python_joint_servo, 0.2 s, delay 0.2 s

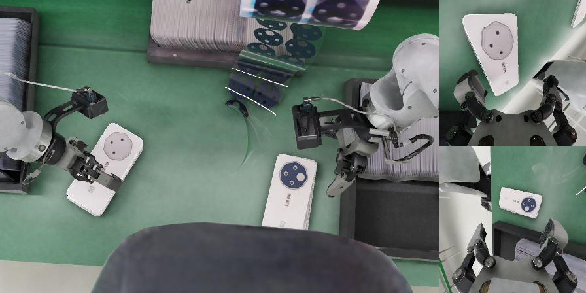R joints 22 -55 -56 -87 -4 -56 21, 311 -166 131, -44 43 -79, 89 9 -45, 116. L joints 50 -31 -25 -89 -4 -17 -61, 285 230 51, -20 -55 -81, -42 -70 57, 119. Camera 185 3 1058, 16 1 -99, 6 -100 0
right.servo_j([0.382, -0.962, -0.980, -1.525, -0.071, -0.980, 0.359])
right.gripper.move(0.116)
left.servo_j([0.865, -0.546, -0.429, -1.554, -0.068, -0.299, -1.068])
left.gripper.move(0.119)

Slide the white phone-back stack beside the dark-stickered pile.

right.gripper.move(0.117)
left.servo_j([0.883, -0.567, -0.418, -1.553, -0.047, -0.281, -1.036])
left.gripper.move(0.120)
